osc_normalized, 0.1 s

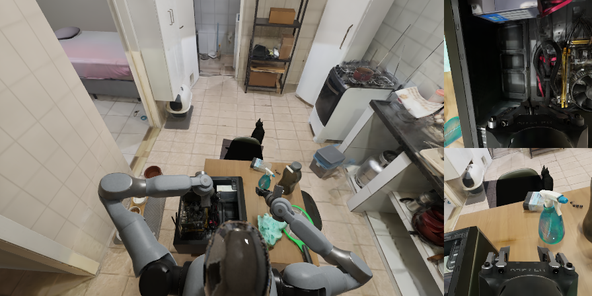R 540 -187 197, 73 16 -66, -2 -96 -26, 50. L 427 74 195, 18 -24 -95, -8 96 -26, 4. Camera -89 33 1241, 67 3 -74, 6 -100 2

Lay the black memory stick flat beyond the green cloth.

[-0.019, 0.028, 0.022, 0.042, 0.015, 0.021, 0.01, 0.003, -0.032, 0.014, -0.029, 0.005, 0.002, 1.00]
